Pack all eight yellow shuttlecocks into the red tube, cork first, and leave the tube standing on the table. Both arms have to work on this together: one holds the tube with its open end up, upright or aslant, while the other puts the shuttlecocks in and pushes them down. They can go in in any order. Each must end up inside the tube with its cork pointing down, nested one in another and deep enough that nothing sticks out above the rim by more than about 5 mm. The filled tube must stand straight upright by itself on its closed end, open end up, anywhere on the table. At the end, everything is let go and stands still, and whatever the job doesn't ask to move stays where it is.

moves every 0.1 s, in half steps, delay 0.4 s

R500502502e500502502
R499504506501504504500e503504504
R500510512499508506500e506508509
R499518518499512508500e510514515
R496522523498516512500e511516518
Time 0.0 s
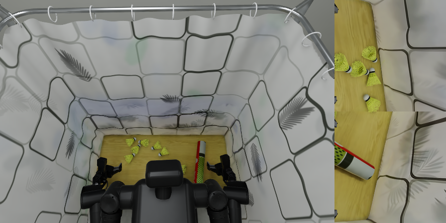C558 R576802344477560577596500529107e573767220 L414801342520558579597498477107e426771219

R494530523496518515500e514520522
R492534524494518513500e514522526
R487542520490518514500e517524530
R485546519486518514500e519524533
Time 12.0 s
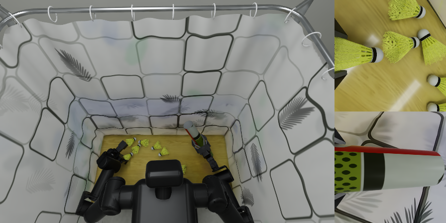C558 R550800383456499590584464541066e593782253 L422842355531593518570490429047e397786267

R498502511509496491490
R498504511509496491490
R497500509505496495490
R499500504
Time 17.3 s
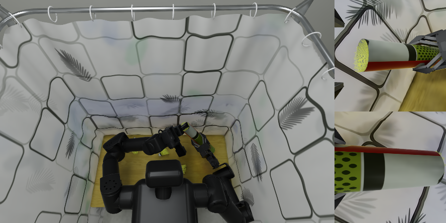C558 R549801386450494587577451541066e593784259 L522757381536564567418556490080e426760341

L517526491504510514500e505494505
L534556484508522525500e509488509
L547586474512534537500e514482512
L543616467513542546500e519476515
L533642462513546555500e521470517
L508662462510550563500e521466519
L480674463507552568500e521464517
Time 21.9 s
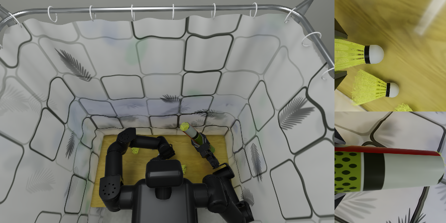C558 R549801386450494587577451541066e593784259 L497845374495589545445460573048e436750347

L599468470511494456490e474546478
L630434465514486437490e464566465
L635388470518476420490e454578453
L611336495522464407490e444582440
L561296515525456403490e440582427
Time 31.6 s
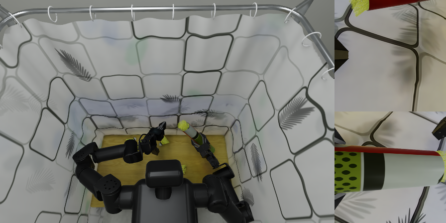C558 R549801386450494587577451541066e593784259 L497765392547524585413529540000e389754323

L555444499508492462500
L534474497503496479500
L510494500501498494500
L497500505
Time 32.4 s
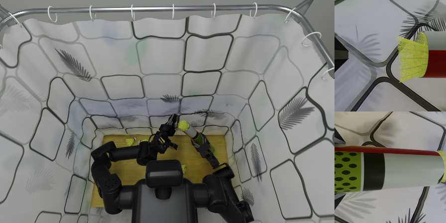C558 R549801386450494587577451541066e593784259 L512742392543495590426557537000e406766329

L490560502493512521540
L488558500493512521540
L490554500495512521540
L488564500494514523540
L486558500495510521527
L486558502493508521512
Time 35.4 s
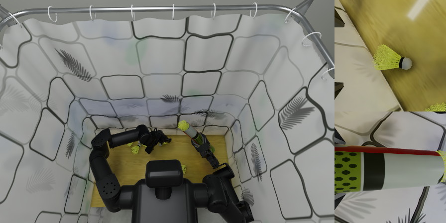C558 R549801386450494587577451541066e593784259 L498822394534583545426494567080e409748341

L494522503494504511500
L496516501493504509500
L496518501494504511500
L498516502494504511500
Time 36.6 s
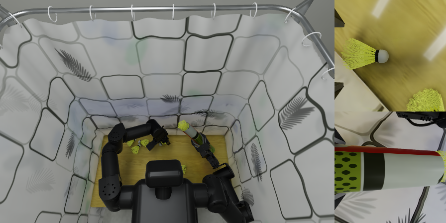C558 R549801386450494587577451541066e593784259 L496836394514595529434487574080e428746347

hold
hold
L501518506500506500500
L507538509500510502500
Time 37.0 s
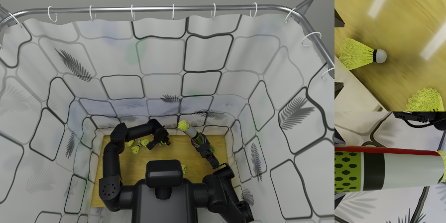C558 R549801386450494587577451541066e593784259 L496837394512595527435487575080e431746348

L508554511500506502500
L510560511
L504552512
L505542507
L503524504500500500460
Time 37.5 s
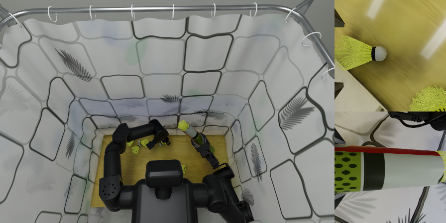C558 R549801386450494587577451541066e593784259 L496842396513595527439486578080e434747348

L500510500500500500460
L500502500500500500460
L500502500500500500477
L502500498500500500480
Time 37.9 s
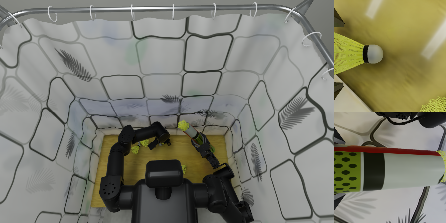C558 R549801386450494587577451541066e593784259 L498850398513595527439486578080e440751347

L502500498500500500480
L500500498500500500480
L499464494501498496490
L496428490505496491490
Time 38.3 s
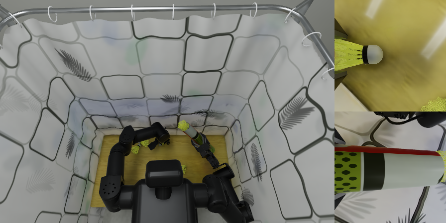C558 R549801386450494587577451541066e593784259 L497851398513595527439486578048e440751347

L496416499511490480490
L498428500514488471490
L495436497513486468490e400514469
L497434494515486467490e407518464
L499430494515486467490
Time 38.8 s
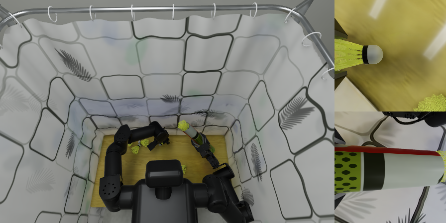C558 R549801386450494587577451541066e593784259 L497843397517594530436487576048e432749346

L499426494515486469490
L497422496515486469490
L495420497513486468490
L494418499515486469490
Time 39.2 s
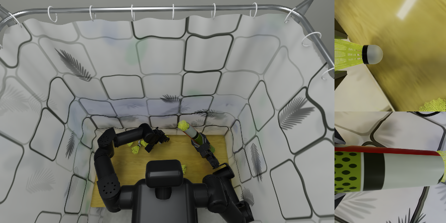C558 R549801386450494587577451541066e593784259 L497830397533585542427494568048e413750341

L496416499515486469490
L499412496515486469490
L498410498515486469490
L500408498515486469490
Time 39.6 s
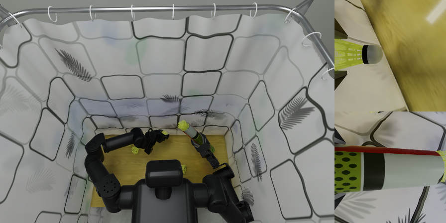C558 R549801386450494587577451541066e593784259 L496814396545571554420505560048e400751333

L500408498515486469490
L504406497515486469490
L504406497515486469490
L510406496515486467490
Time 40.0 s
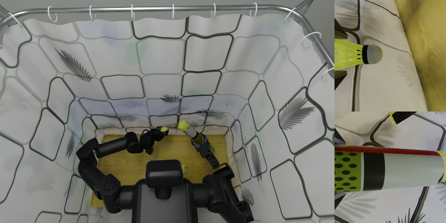C558 R549801386450494587577451541066e593784259 L496796396553553566417517553048e391752326

L512406496515486469490
L517408495515488469490
L525406494515488467490
L531412491513488468490
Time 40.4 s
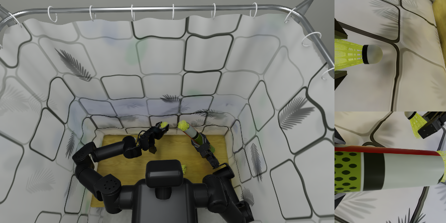C558 R549801386450494587577451541066e593784259 L497777396555532577417530547048e388754322

L539416488515488467490
L548426486515488467490
L558436483513488468490
L537466490507494483490
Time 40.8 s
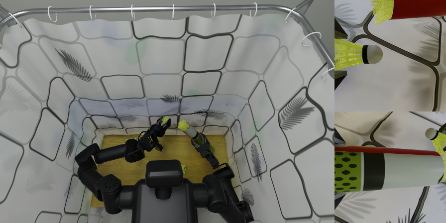C558 R549801386450494587577451541066e593784259 L501758396552511585421543543048e391758322

L514494496
L497502505
hold
hold
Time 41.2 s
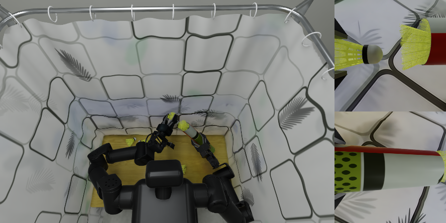C558 R549801386450494587577451541066e593784259 L510743393545491589428555542048e403766326

L514516500
L530530499
L538544494
L533544493
L535546492
L537544492
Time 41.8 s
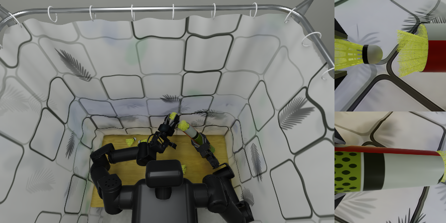C558 R549801386450494587577451541066e593784259 L512744393544490589428555542048e406768327

L537542492
L537542492
L529534493
L521528495
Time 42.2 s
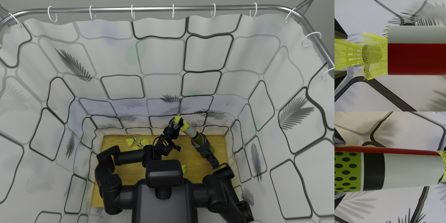C558 R549801386450494587577451541066e593784259 L519753392544490589428555542048e412773326

L514518496
L510514496
L506506499498500498533
L504502499498500498533
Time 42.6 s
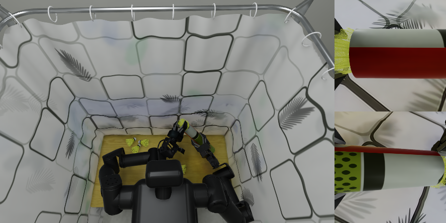C558 R549801386450494587577451541066e593784259 L525760391544490589428555542048e418777325

L502500498500500500527
L500500500500500500509
hold
hold
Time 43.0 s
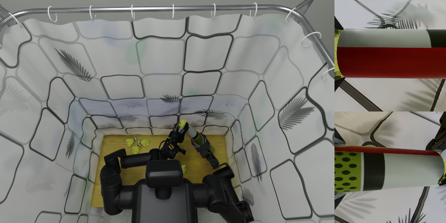C558 R549801386450495587577451541066e593784259 L527762390545491589428556542062e420778325

hold
hold
L474470476
L445442450
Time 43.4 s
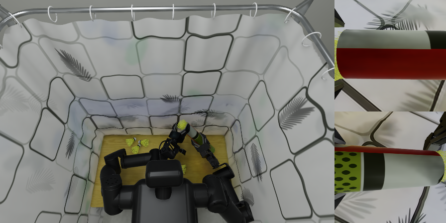C558 R549801386450495587577451541066e593784259 L527762390545491589428556542080e420779325

L460452462
L488480488
hold
hold
hold
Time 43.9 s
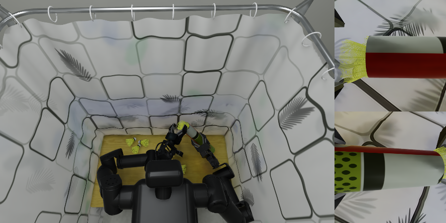C558 R549801386450494587577451541066e593784259 L521757386544492589428556541080e415777324

L495504505496498499500e500502498
L479520524485492494500e498510490
L454546544472484488500e498520476
L429576562457474483500e494528464
L405608568444468481500e493532455
L386632563437462476500e491534445
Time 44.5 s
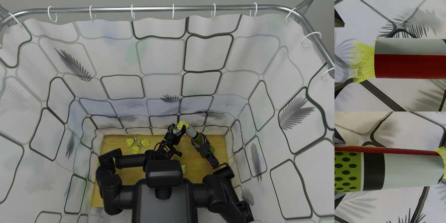C558 R549801386450494587577451541066e593784259 L519756385544493590428558539080e413777323

L370654549431458473500e490536437
L362672526427456473500e489534433
L358678500427454473500e489530429
L362676473429454473500e489526429
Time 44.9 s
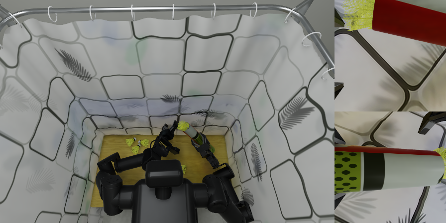C558 R549801386450494587577451541066e593784259 L504773397528520594433574504080e412782316

L373664453435456474500e489522431
L389644441444460477500e488516439
L409618438452466479500e490510449
L433584446463474486500e494506460
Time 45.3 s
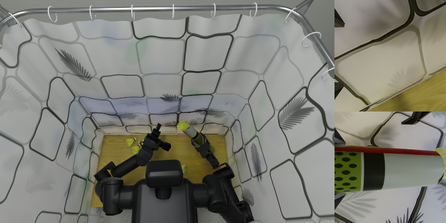C558 R549801386450494587577451541066e593784259 L478807400510562578456573447080e410788304

L458548466479484493500e496504476
L482520487491492497500e498502490
L495506497
hold
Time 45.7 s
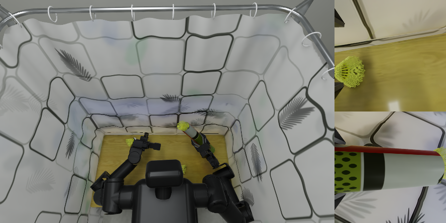C558 R549801386450494587577451541066e593784259 L459834389506586550484551415080e408791293

hold
hold
hold
hold
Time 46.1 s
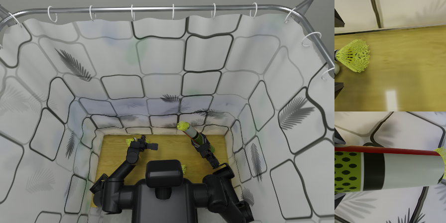C558 R549801386450494587577451541066e593784259 L455838386505589545490545411080e408791290

hold
hold
hold
hold
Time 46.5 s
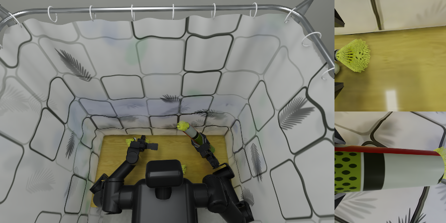C558 R549801386450494587577451541066e593784259 L455838386505589545490545411080e408791290

hold
hold
hold
hold
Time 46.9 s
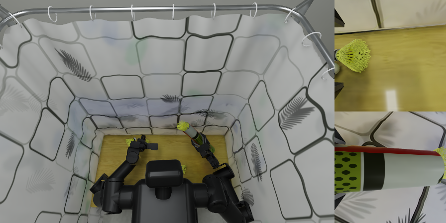C558 R549801386450494587577451541066e593784259 L455838386505589545490545411080e408791290

hold
hold
hold
hold
hold
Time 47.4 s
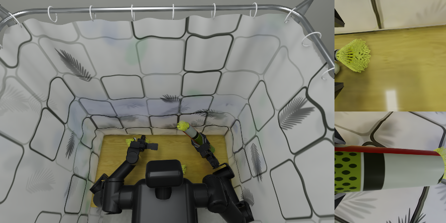C558 R549801386450494587577451541066e593784259 L455838386505589545490545411080e408791290

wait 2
L504518510496502501500
L507536519492504499500
L510546527
L511550529
L511546520
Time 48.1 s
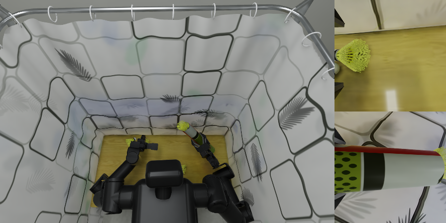C558 R549801386450494587577451541066e593784259 L455839386505590544490544411080e408791291

L509536517
L506518511502500500460
L503504506502500500460
L502498502500500500460
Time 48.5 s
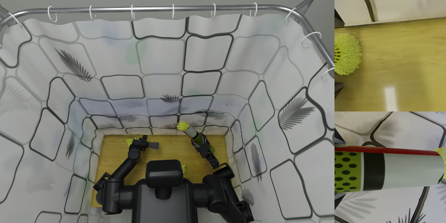C558 R549801386450494587577451541066e593784259 L457848390506591541489542410080e412792294

L500498502500500500477
L500498502500500500482
L500498502500500500482
L500498502500500500482
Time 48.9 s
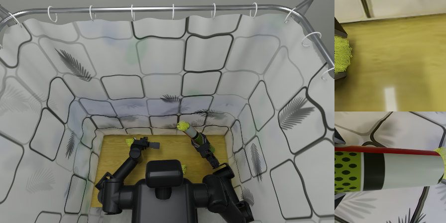C558 R549801386450494587577451541066e593784259 L458852392506591542489542410051e414793295

L499458492499500494490
L497418484498500490490
L501400492500500478490
L511408494499500466490
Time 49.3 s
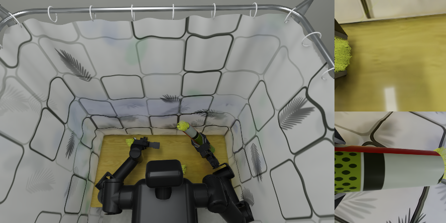C558 R549801386450494587577451541066e593784259 L458851392506591542489542410047e414792295

L511412494496500462490
L513414494496500462490
L514416496496500464490
L515418494496500464490
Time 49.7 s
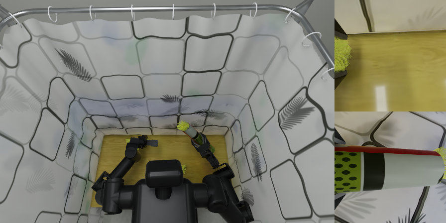C558 R549801386450494587577451541066e593784259 L459837390517590540494541409047e410791294

L519418495494500462490
L521420495494500462490
L524422496494498462490
L524424496494498462490
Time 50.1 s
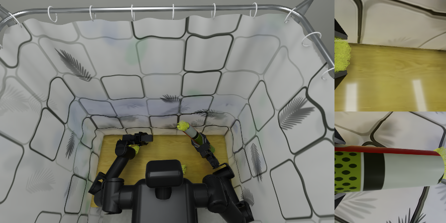C558 R549801386450494587577451541066e593784259 L463821388541584536504537407047e407791292

L528426496494500462490
L528428498492500463490
L530428497492500463490
L532426499492500463490
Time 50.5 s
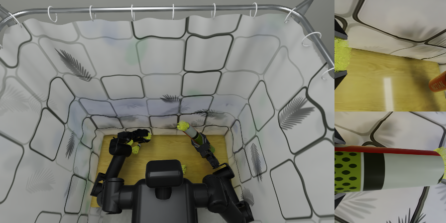C558 R549801386450494587577451541066e593784259 L467807387560573532512531406047e410792292

L534428499492500463490
L536428500492500463490e519500517
L538428500492500463490e515498518
L537430502491498467490
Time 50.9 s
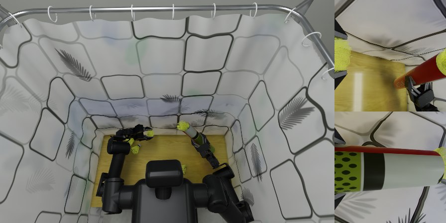C558 R549801386450494587577451541066e593784259 L475791385580554526519519404047e417794294

L543428503490498465490
L545424503490500463490
L547424505490500463490e533498519
L550424506488498463490e529496520
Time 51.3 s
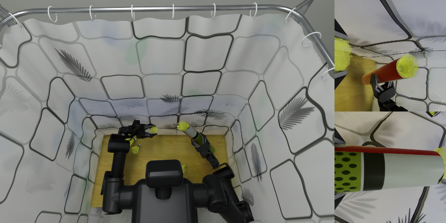C558 R549801386450494587577451541066e593784259 L483777385592533523522506403047e423795297

L550426508486498466490
L554420510488498463490
L557414513488498463490
L557418515486496466490
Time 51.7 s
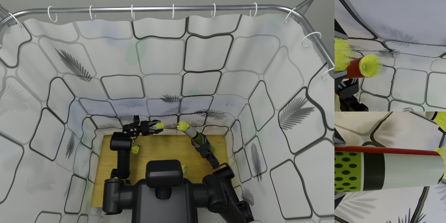C558 R549801386450494587577451541066e593784259 L493763386597509522523492403047e433795301

L534452509493498481490
L510486500e491496507
hold
hold
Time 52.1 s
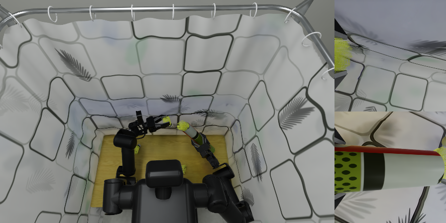C558 R549801386450494587577451541066e593784259 L504746388596486524521476405047e441794305

hold
hold
L519506507
L536510512
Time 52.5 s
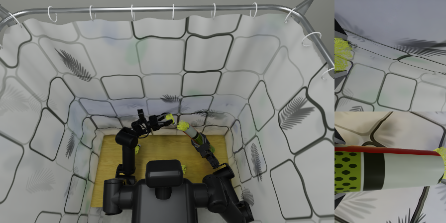C558 R549801386450494587577451541066e593784259 L507742388595481525519473406047e440794306

L545522505e490498502
L540530500e479502495
L536544496
L537544492
L539542490e484504490
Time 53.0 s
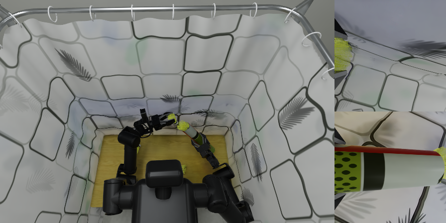C558 R549801386450494587577451541066e593784259 L511744390595481525520474406047e441794306

L541538489e477502494
L539542490
L539538490
L529532493
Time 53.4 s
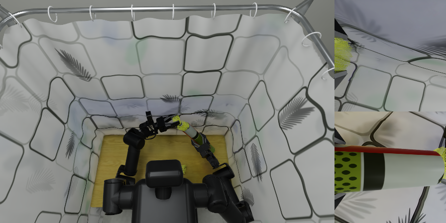C558 R549801386450494587577451541066e593784259 L518750390595481525520474406047e439795304

L523530492e473496506
L515522494e461492512
L508520497
L506508497498502502535
